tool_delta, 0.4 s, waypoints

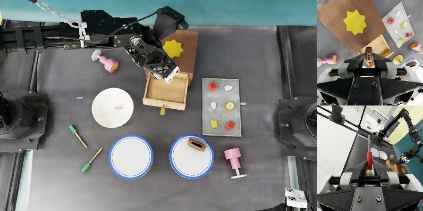R 172 525 -78, -93 33 17, -1 -47 88, 15. L -1 653 301, 26 97 2, 73 -18 -67, 23. Camera 787, -1 96 29, 100 1 0

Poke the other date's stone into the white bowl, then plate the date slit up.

R487504549501481499485 L494504490477504526496
